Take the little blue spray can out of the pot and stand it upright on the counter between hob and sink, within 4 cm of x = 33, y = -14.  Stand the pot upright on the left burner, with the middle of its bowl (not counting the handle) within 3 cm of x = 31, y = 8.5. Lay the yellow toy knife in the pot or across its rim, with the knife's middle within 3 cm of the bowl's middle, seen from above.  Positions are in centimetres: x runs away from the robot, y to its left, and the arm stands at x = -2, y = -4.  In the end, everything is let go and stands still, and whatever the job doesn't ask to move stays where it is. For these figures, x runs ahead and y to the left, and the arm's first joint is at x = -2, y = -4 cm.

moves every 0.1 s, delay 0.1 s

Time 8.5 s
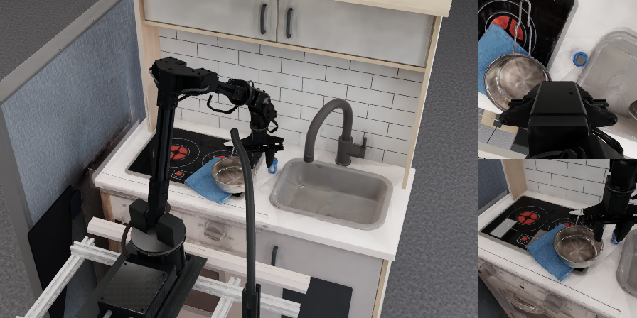C538 R507722524502600504400503494027

R498514499499499501491
R498509499499499501491
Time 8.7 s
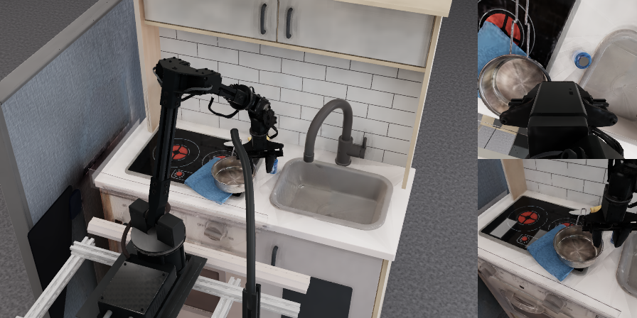C538 R506725523502600503400502495025

R498505500499499501476
R498504500499500501481
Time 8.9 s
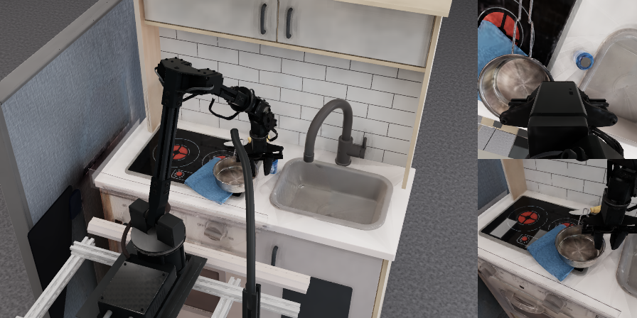C538 R506726523502600503400502494013

R498503499500500501493
R499502500500499501493
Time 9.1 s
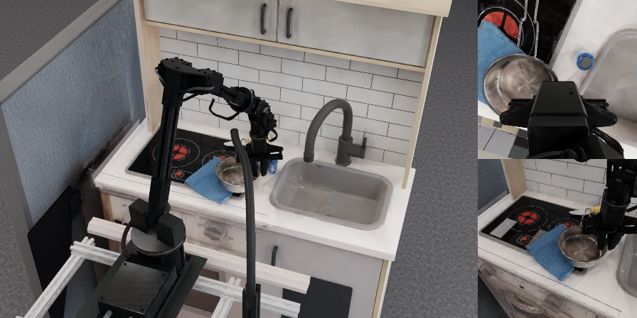C538 R506727523502600502400502495008

R499493500500499501493
R498483500
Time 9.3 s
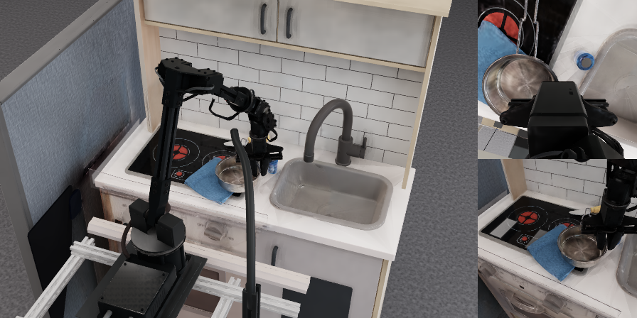C538 R506727524501600503400502495008

R496481503
R493483505
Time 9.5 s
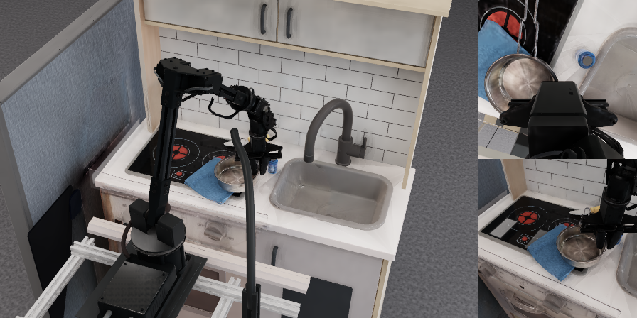C538 R506725523500600502400500495007

R494490504
R498492503
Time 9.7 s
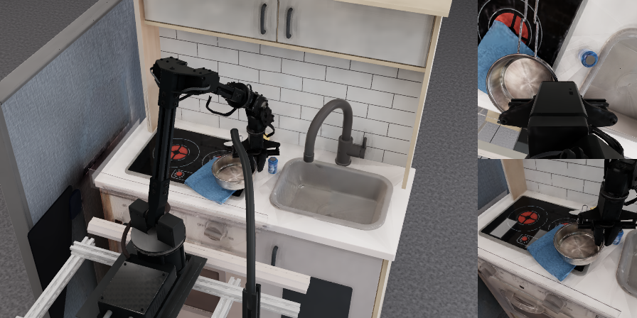C538 R504723523500600502400500494007

R500495501
R500495501
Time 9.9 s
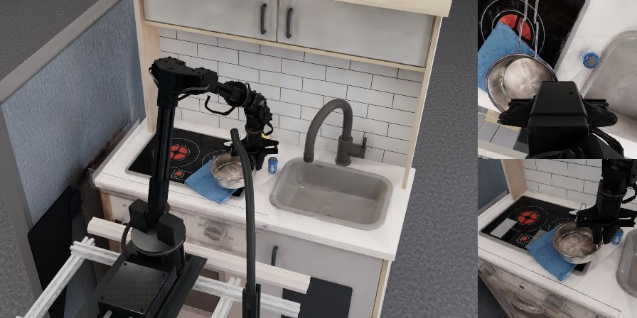C538 R504723524500600502400500494007

R501495501
R501495502
R500497502
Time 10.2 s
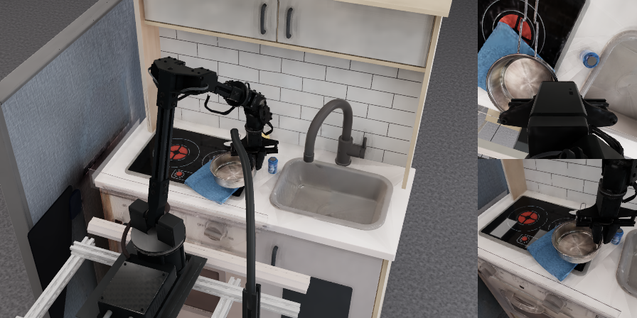C538 R504722524500600502400500494007

R500498501
hold
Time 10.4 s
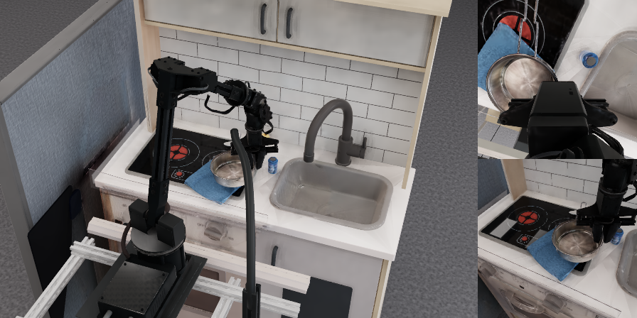C538 R504722524500600502400500494007

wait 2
R490499505499503500494
R481497511499505500494
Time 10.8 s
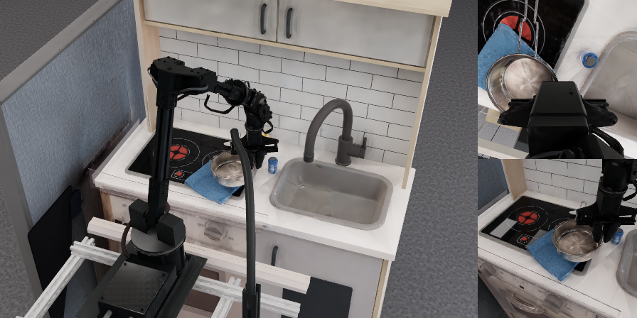C538 R503722524500600502400500496007

R465497521500508499494
R456498526501512499494
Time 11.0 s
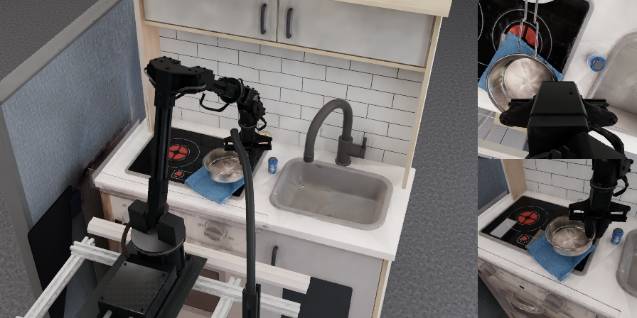C538 R498721527499600501400499503007

R450499529501512500494
R450500530501513499494
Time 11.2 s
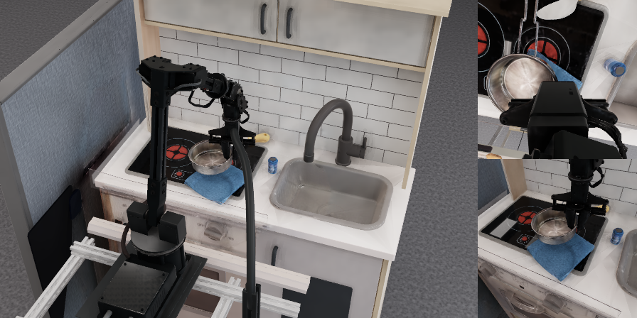C538 R489721532499600502401499514007

R456506527500510499494
R460513522499505500494
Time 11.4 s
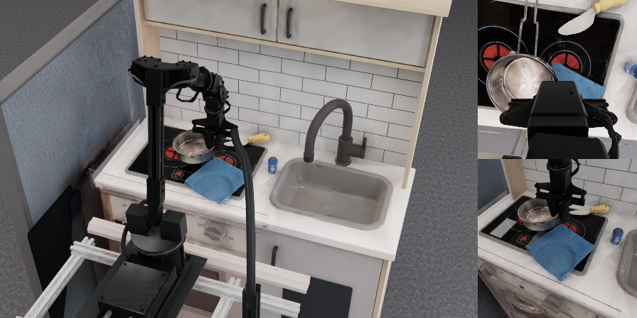C538 R480719539500600504403499526007

R473521513
R485522508
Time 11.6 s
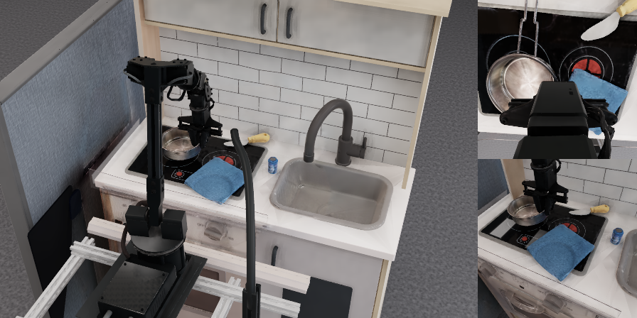C538 R473722542499600502404499529007

R494517504
R499509503
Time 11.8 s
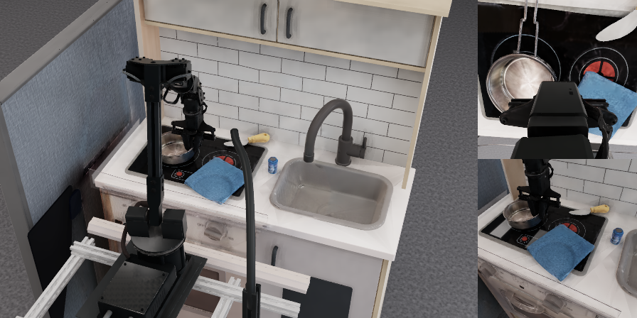C538 R470726543499600500404499529007

R500506502501500499520
R501504502501500499520
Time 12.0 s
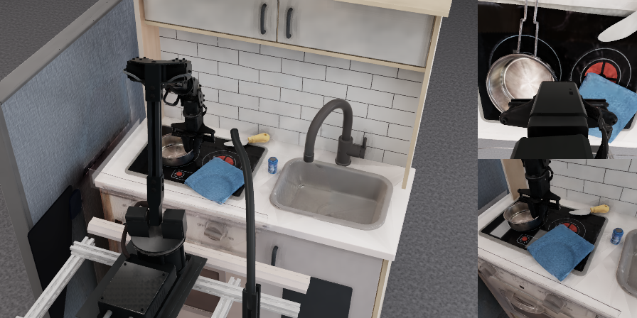C538 R470726543499600501404499529008

R501504501500500499515
R501504501
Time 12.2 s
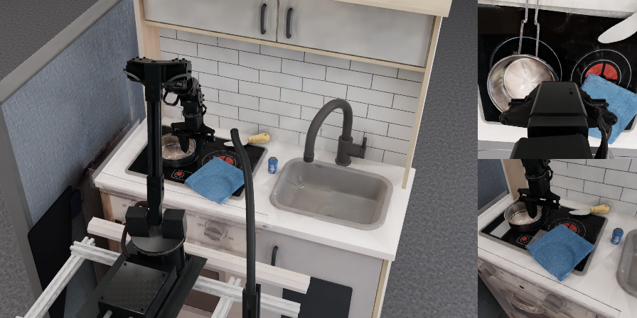C538 R470726544499600501404499529024

R500504500
R501504500
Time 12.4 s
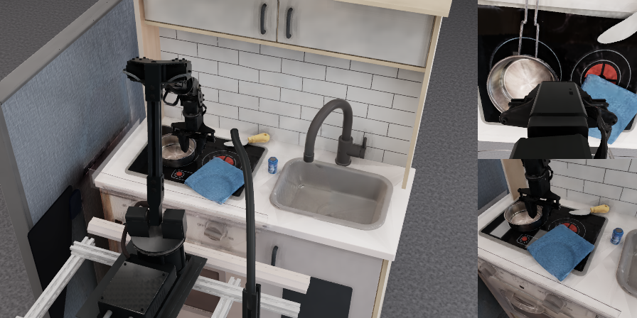C538 R470727544500600501404499529025

R500503500
R501502500
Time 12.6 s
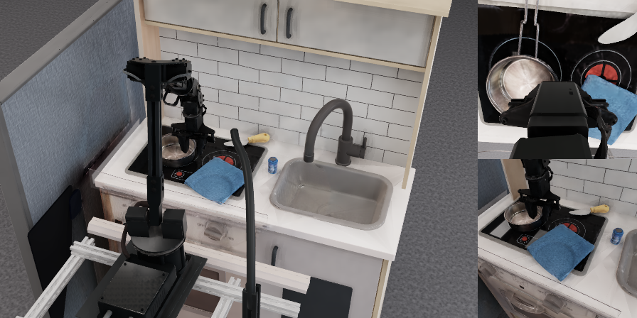C538 R470727544500600501404499529025

hold
hold
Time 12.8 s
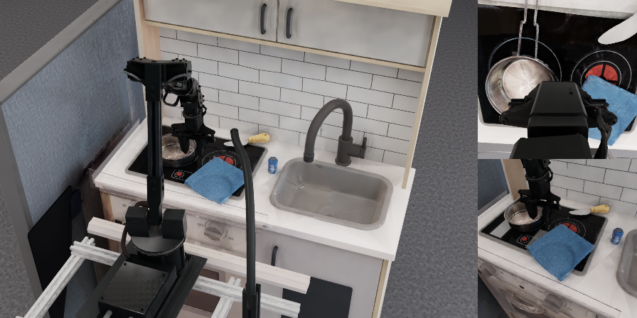C538 R470727544500600501404500529025

R500486500
R502472500
R525470510507508497500
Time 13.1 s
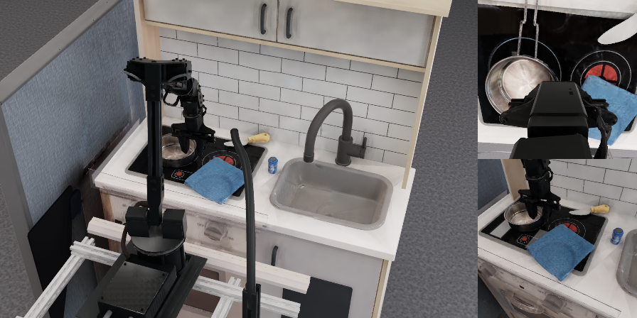C538 R470726544500600501404500529025

R547475520514517494500
R560488521521530490514
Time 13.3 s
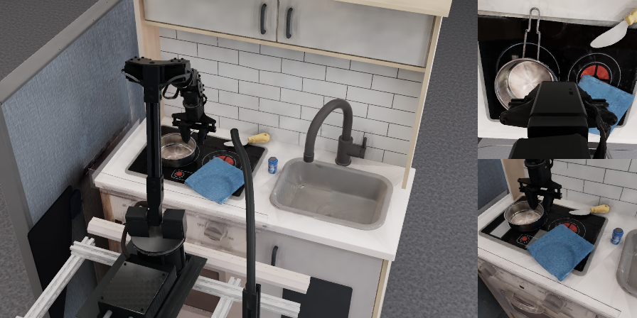C538 R474720546503600506406501533025

R566494521528539487514
R557498516525535488517
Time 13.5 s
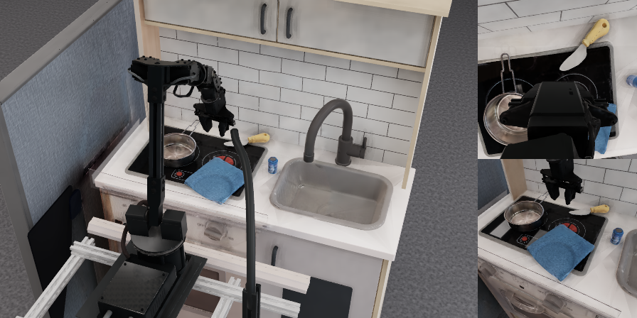C538 R487717553515596523417500556034

R550502512520531490510
R536507508513521494506
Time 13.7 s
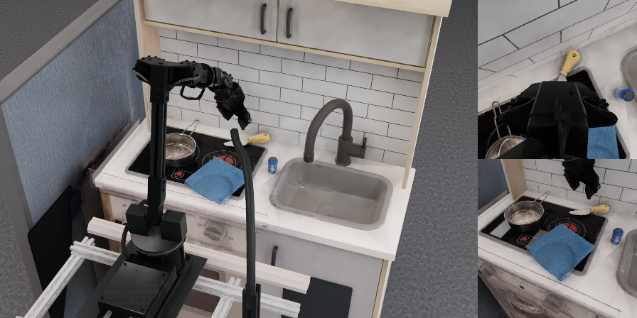C538 R498715557531588535433494574044

R525511504506511497500
R514507500502505498500
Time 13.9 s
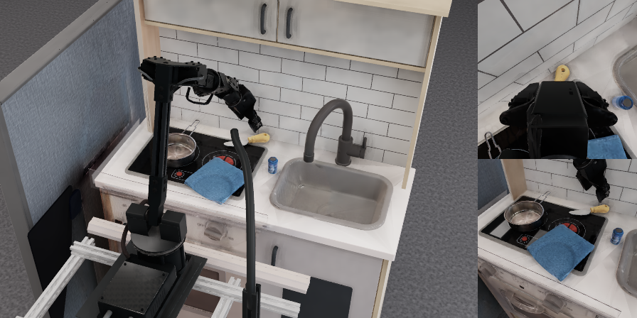C538 R504717557538585537443491581047

R506502499
R502499500
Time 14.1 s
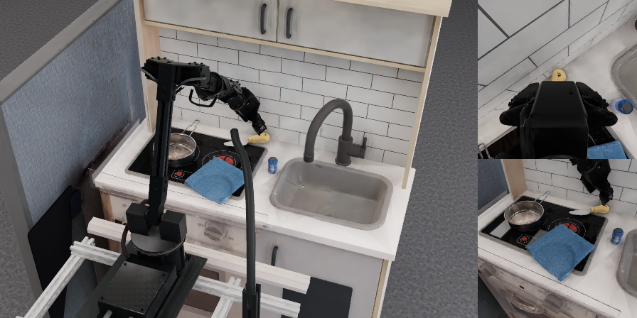C538 R506719558540584536445491583047

R503499499
R503498500
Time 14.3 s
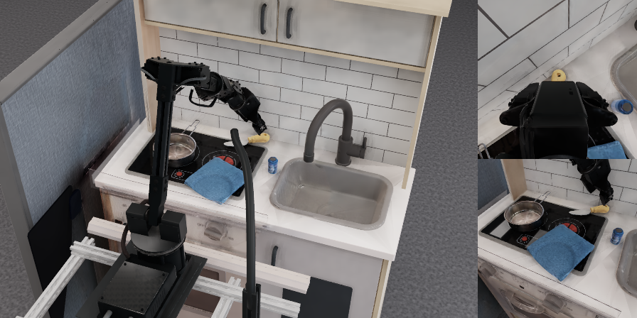C538 R506719558540584536445491583047

R502500500
R502499499
R502499499
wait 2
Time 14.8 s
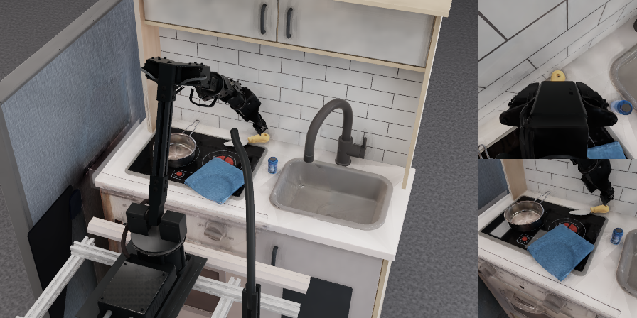C538 R507719557541584536445491583047

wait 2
R502512502498503499500
R503524503496504498500
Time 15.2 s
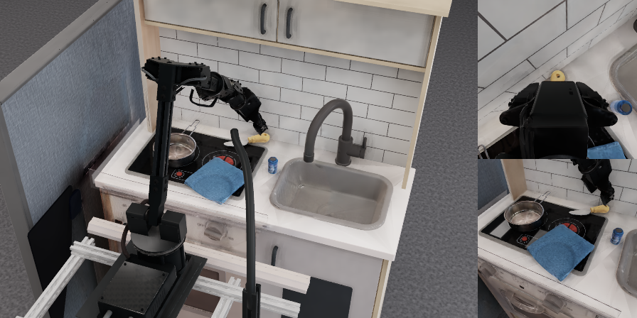C538 R507719558541584536446491584047

R501531502496502499500
R499531501
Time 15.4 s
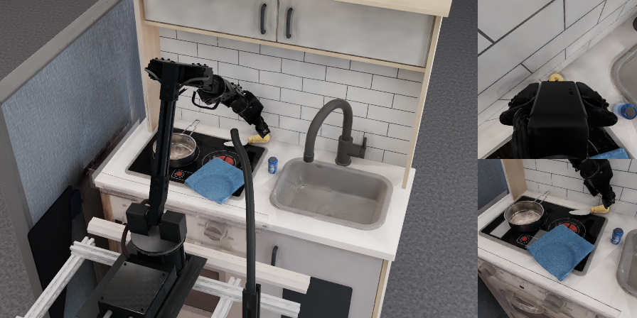C538 R509723558543584533449493586047

R499520501
R498512501
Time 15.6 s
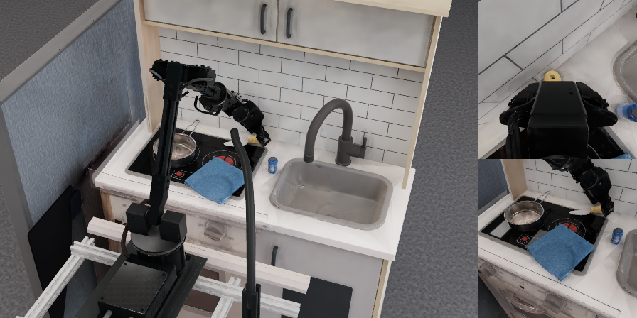C538 R509729558544584531449494586047

R498505501
R498503501
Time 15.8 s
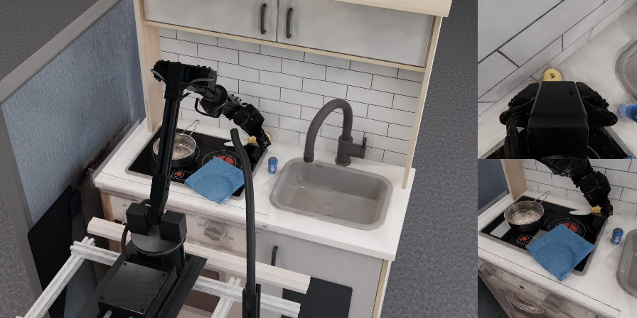C538 R509730558544584531449494586047

R498501501
R498502501
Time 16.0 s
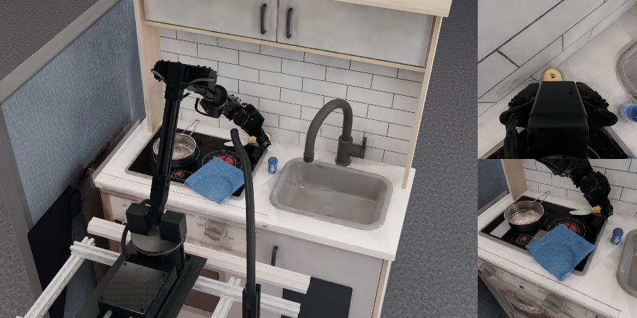C538 R509730558544584531449494586047

R497502501
R498502501
R498502500
hold
R501501501500500500488
R502502501500500500488
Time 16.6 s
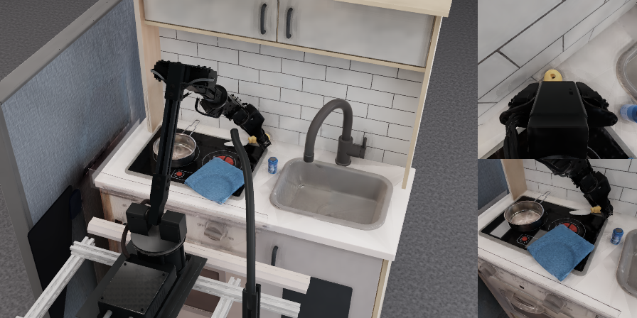C538 R509730558544584532449494586045

R502501502500500500466
R503501502499500500472
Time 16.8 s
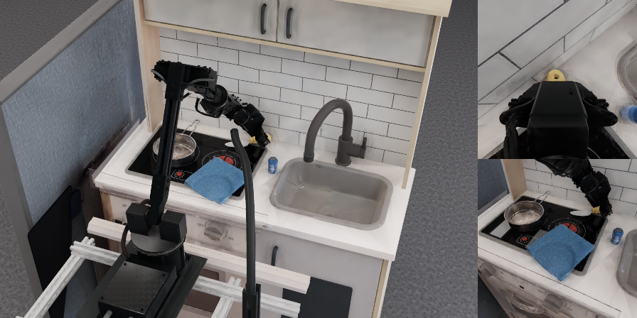C538 R509730559544584532449494586031

R502501501499500500485
R501501501500500500491
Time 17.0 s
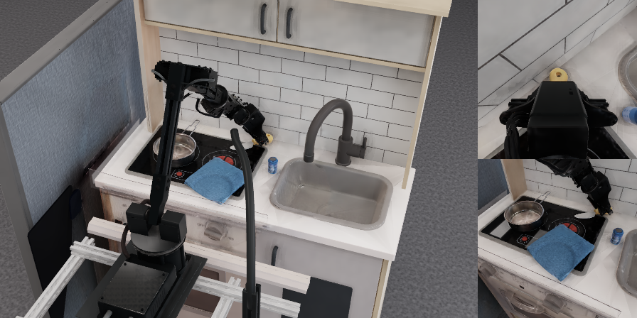C538 R510730559544584532449494586018

R500491500500500500491
R500480501500500500491
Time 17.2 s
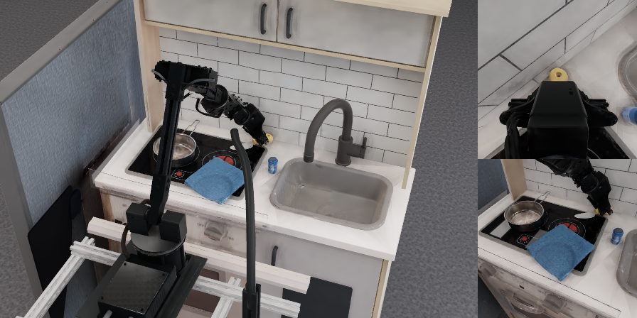C538 R510730559544584532449494586018

R498470500
R496461500
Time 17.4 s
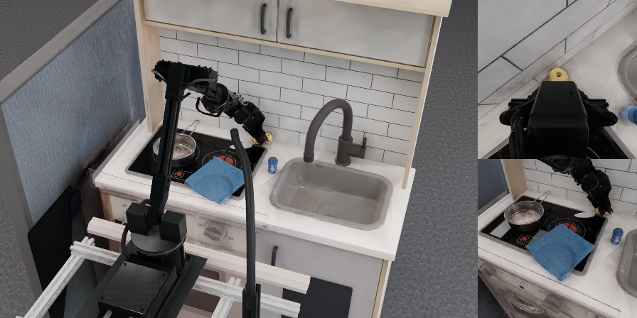C538 R509728559542585531449494586018

R493467500
R490478500
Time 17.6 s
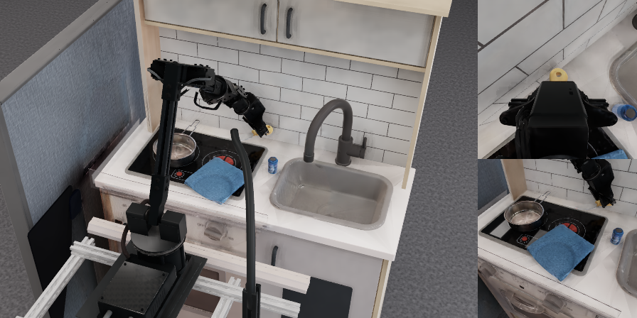C538 R509722558543585531449494586018

R492490499
R495494499
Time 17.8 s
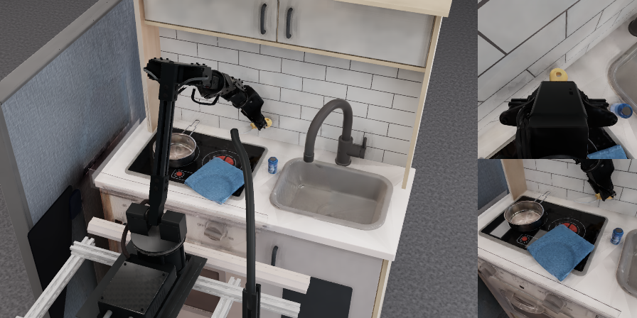C538 R508718559544584533449493586018

R498496498
R499497498
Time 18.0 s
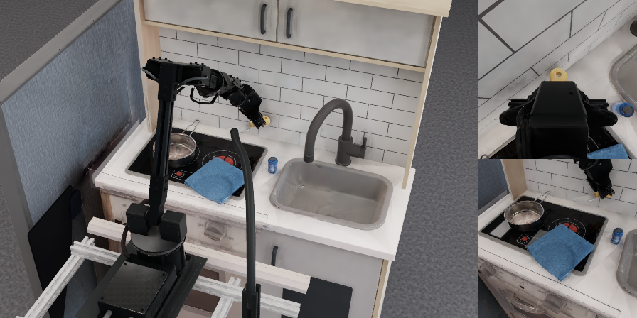C538 R508718559544584533449493586018

R499496498
R498496499
R499497499
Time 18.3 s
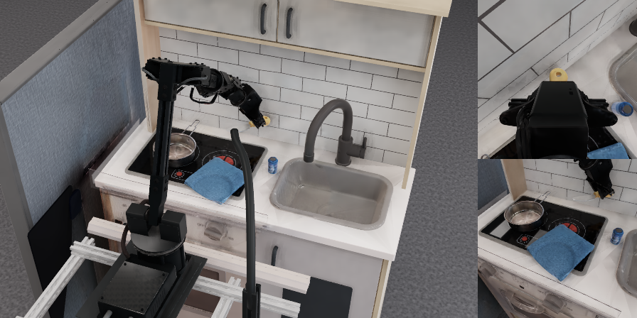C538 R508717559544584533449493586018

hold
hold
